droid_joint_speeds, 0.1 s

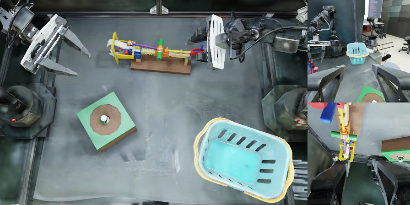R joints -27 -16 36 14 32 142, 147 -97 192, 16 62 -77, -98 2 -19, 36. L joints 56 -38 49 98 -81 -79, 34 190 323, -44 -88 -17, -89 45 -2, 51. Camera -248 -5 862, 32 2 -95, 2 -100 -2

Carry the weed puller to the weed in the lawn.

[-0.02, 0.53, -0.75, -0.24, 0.84, 0.26, 0.42, 0.20, -0.46, 0.20, 0.23, -0.34, -0.18, 0.15]
